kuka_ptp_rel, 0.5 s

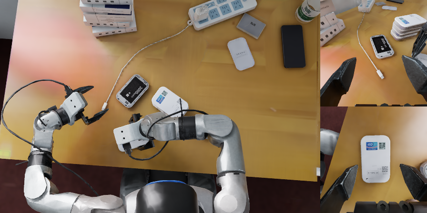R joints -80 -14 79 1 46 55 26, 202 90 35, -10 39 -92, 97 24 0, 75. L joints -29 73 -43 23 -59 -14 -56, 311 194 87, 45 -78 -43, -86 -51 1, 77. Camera 131 14 1115, 14 0 -99, -4 -100 0

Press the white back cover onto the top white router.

R: PTP_REL {A1 0.13, A2 -0.03, A3 0.10, A4 -0.13, A5 0.03, A6 -0.03, A7 -0.16}
R: GRIP(76.2)
L: GRIP(77.8)
